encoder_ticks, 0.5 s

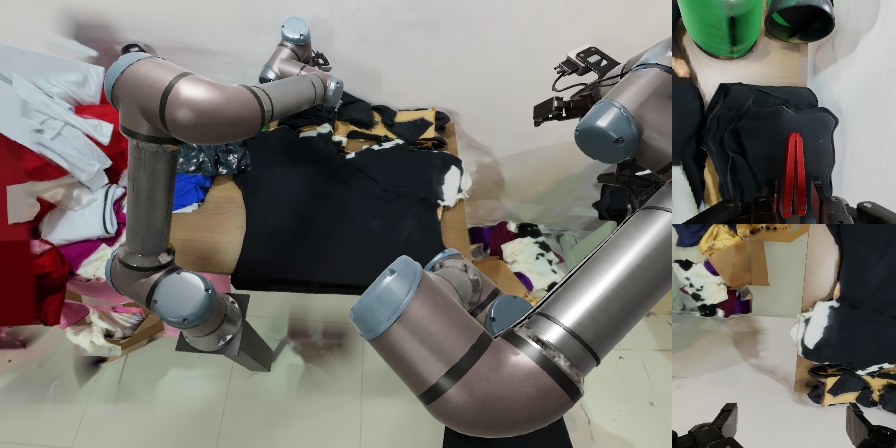R joints 45 -127 110 -94 -70 -42, 371 -405 428, 48 0 -88, -1 100 -1, 87. L joints 65 -54 82 -132 -83 67, 760 186 99, 27 0 -96, 96 0 27, 31. Camera -197 22 961, 48 2 -88, 7 -100 2
2558,604,3300,981,1246,1575,87,2791,1438,2976,542,1107,2809,31

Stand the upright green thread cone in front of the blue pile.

2558,604,3300,981,1246,1575,88,2859,1366,2935,724,1060,2869,64
